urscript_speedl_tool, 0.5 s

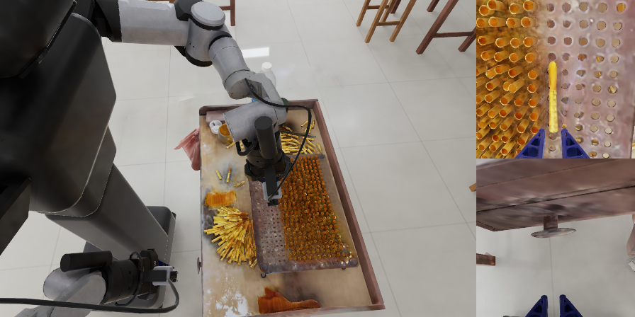R -192 851 140, 54 80 26, 6 28 -96, 10. L 98 708 348, 21 97 -13, -98 20 -7, 14. Camera 825, 0 85 53, 100 0 0

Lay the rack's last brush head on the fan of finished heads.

speedl(in_tool([0.000, 0.000, 0.000, 0.00, 0.00, 0.00]), a=5) # right
rq_move(233) # right
speedl(in_tool([-0.002, 0.001, 0.046, 0.00, 0.00, 0.00]), a=5) # left
rq_move(223) # left
